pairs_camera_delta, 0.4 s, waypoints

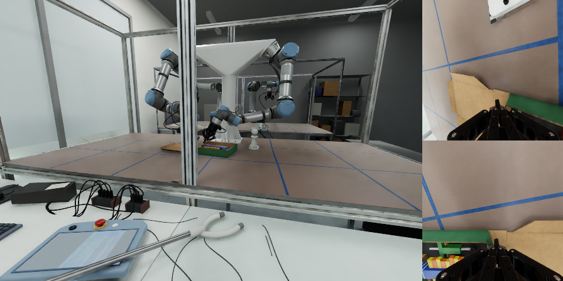R -133 47 1268, 9 92 37, -91 -8 41, 0. L -53 12 1443, -50 85 19, 80 53 -26, 0. Camera 341, 0 -98 -20

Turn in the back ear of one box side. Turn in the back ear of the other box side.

R: position x=+7 y=-1 z=+2 rotation rx=+0.0 ry=-0.2 rz=-0.1 | L: position x=+2 y=+1 z=-6 rotation rx=-0.2 ry=+0.0 rz=+0.0
